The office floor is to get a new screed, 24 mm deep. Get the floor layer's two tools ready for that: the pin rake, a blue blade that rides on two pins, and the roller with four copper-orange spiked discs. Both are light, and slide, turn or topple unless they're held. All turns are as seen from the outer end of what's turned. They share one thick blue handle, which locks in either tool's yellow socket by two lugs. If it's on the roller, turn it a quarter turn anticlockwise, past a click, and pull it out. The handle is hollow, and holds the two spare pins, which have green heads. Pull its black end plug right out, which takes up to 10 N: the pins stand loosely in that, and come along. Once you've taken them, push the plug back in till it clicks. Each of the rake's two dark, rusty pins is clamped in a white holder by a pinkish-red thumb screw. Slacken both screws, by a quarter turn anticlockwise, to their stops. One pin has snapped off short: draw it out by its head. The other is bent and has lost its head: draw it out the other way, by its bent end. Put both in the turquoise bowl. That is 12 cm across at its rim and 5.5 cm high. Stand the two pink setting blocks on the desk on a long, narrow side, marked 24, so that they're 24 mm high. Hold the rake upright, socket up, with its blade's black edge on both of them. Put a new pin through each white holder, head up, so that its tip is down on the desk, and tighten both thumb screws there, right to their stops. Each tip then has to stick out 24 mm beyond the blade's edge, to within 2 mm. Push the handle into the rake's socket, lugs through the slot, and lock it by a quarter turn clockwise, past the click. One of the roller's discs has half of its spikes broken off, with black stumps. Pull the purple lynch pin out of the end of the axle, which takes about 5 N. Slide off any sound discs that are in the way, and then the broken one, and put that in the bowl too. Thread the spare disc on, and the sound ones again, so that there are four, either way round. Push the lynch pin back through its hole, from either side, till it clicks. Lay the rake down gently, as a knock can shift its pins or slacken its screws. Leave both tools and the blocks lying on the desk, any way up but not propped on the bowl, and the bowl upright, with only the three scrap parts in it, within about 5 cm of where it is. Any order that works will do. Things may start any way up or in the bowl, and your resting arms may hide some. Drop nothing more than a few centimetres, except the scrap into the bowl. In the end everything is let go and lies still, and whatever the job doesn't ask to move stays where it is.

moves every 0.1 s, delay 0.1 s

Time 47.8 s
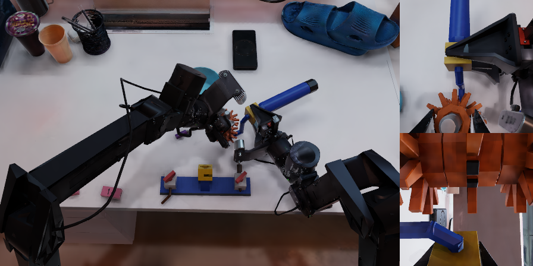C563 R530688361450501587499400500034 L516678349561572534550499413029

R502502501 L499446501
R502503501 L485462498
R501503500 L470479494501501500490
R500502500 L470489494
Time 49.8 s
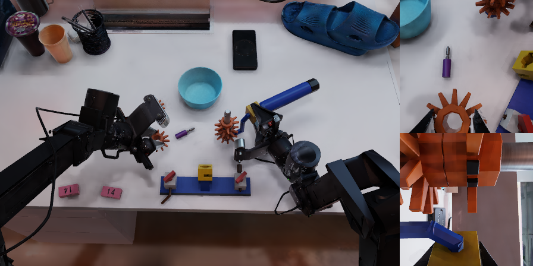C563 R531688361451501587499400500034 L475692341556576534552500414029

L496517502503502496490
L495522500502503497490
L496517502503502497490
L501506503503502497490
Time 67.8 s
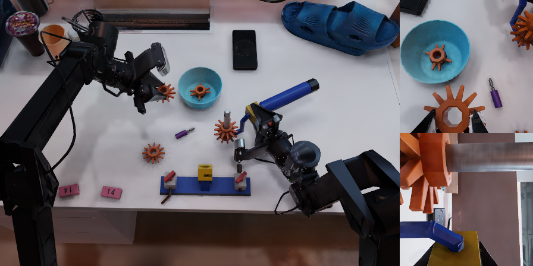C563 R531687361451501587499400500034 L481676367566573519529499404027

L545457478500492496490
L543467480500492496490
L539473483501492496490
L535477485501492496490
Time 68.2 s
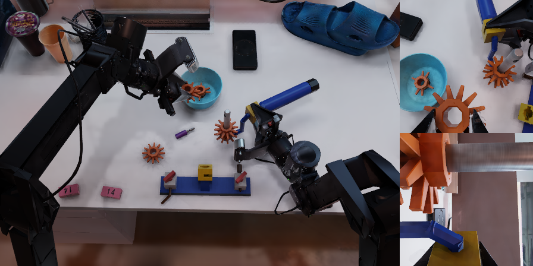C563 R531687361451501587499400500034 L497667358564573524537497407027

L522482492502495497490
L523484491502495496490
L525487490502495496490
L527486490502495496490
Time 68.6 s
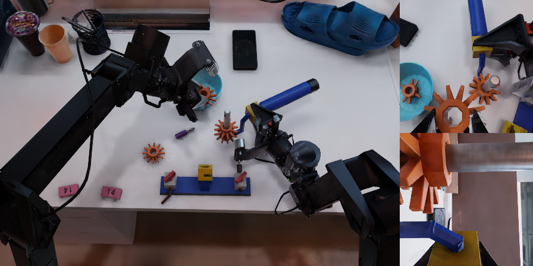C563 R531687361451501587499400500034 L503665355562573528544497410027

L526484490502497496490
L518486493502497496490
L513490496502498496490
L511493497502499496490
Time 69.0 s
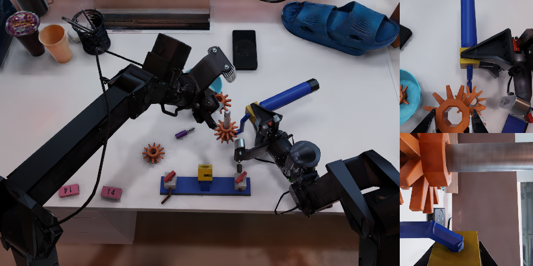C563 R531687361451501587499400500034 L511665351561573531548497412027

L510494498503499496490
L509493498503499497490
L510492498503500496490
L510492498502500496490
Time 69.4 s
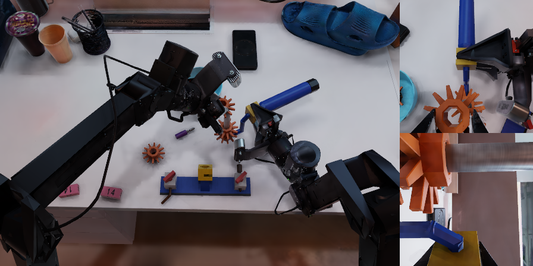C563 R531687361451501587499400500034 L513667350560573532550498413027

L509493497502500496490
L508492497502501497490
L506492498502501497490
L505491498501501497490
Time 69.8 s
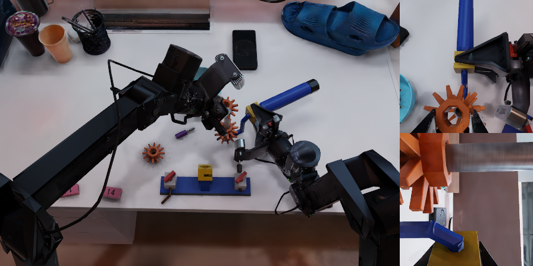C563 R531688361451502587498400501034 L514668350560572534551498414027

L504491499501501497490
L504491498501501497490
L504491498501501497490
L504492499501501497490
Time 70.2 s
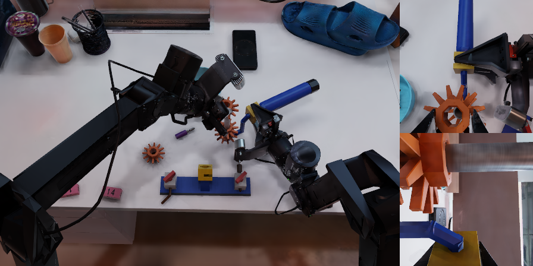C563 R531687361451501587499400500034 L515667350560572534551498414027

L503493499
L502495500
L501497500
hold
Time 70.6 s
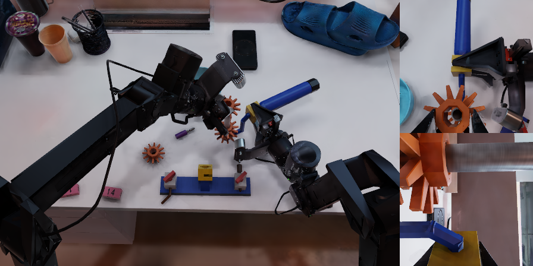C563 R531687361451500587499400500034 L516666349562570534550497413027

hold
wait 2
L500504499
L500508499501500501490
L501511499
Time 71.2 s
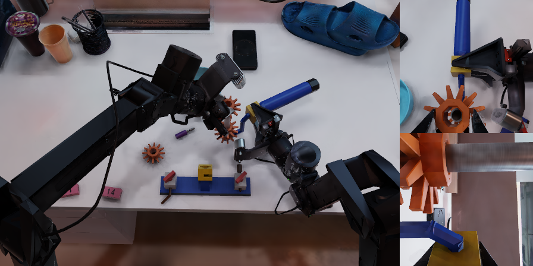C563 R531687361451501587499400500034 L516667349562570534550497413027

L501512500
L500519501
L501524500
L501518501
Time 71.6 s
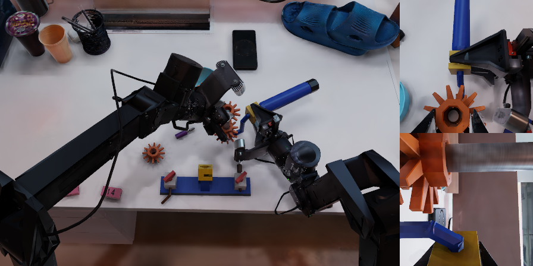C563 R531688361450501587499400500034 L516673349562570534550498414027

L501515501
L501517501
L501518501
L501516501
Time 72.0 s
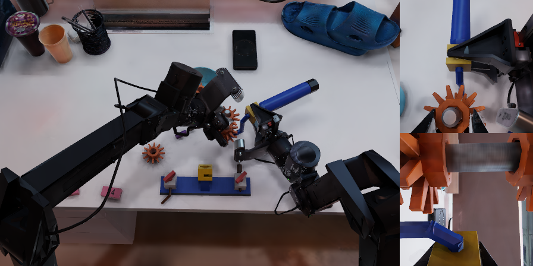C563 R531688361451501587499400500034 L516677349562570535550498414027

L501512501
L501512501
L501512500
L501513500
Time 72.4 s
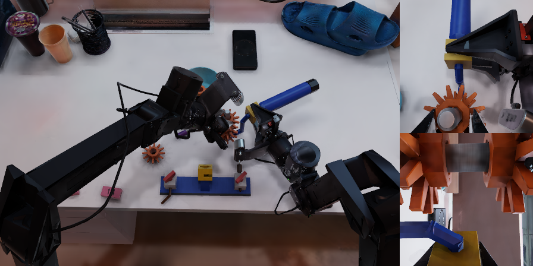C563 R531688361451501587499400500034 L516680349562570535550498414027

L501513500
L501510500
L500507500
L500505500
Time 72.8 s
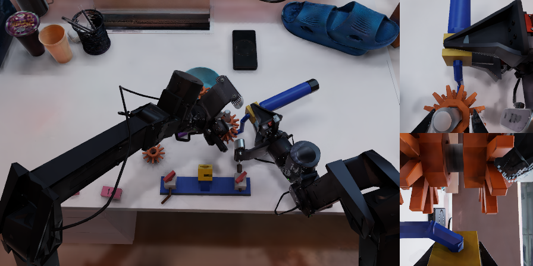C563 R531688361451501587499400500034 L516682349562570535550498414027

L500505500
L500505500
L500505500
L500504500
L500503500
hold
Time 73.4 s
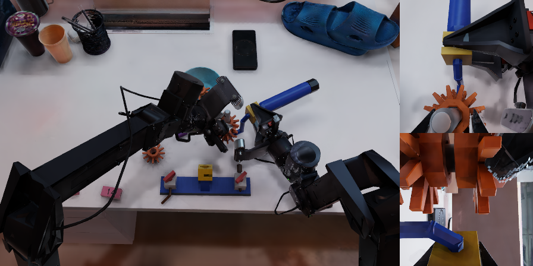C563 R531688361451501587499400500034 L516683349562570535550498414027

hold
L500501500500500500519
L500500500500500500519
L500500500500500500514
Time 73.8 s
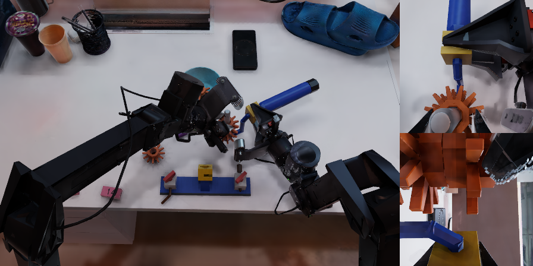C563 R531688361451501587499400500034 L516684349562570535550498414042

hold
hold
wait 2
L497484499
L495469498
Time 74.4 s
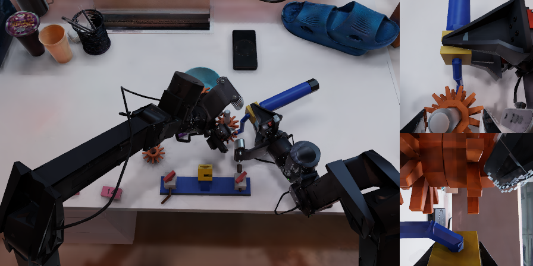C563 R531688361451501587499400500034 L516683348562571534550498413044

L488460496
L483458495
L474482493500502500500
L467502491
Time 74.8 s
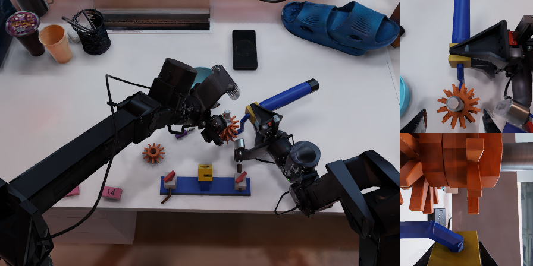C563 R531688361451501587499400500034 L512671347562570535550499413044

L467513491499503501500
L469513492500503500500
L470511493501504499500
L470513493501504499500
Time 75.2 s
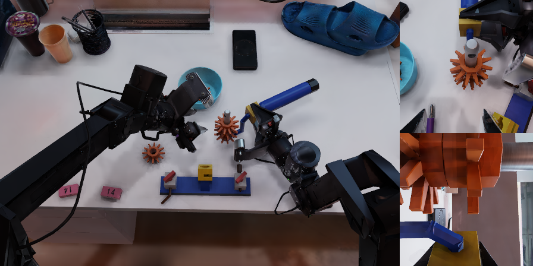C563 R531688361451501587499400500034 L497677344562572532548498412044

L470514493502504499500
L469514493502503499500
L469513492502503499500
L470513492501504499505
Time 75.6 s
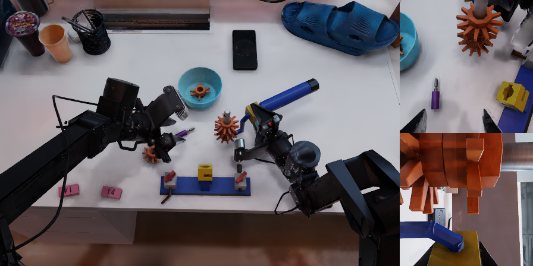C563 R531688361451501587499400500034 L486684342562572531546498411044

L469514492501504499505
L469515492501504499500
L470514492501504499500
L474512493501504499500
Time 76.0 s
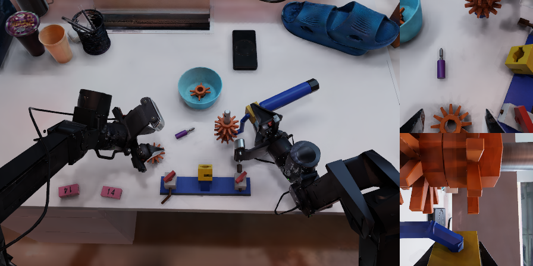C563 R531688361451501587499400500034 L472691339563572529543498410049

L479510493501503499500
L484509493500503499500
L489506494500503498500
L497507497
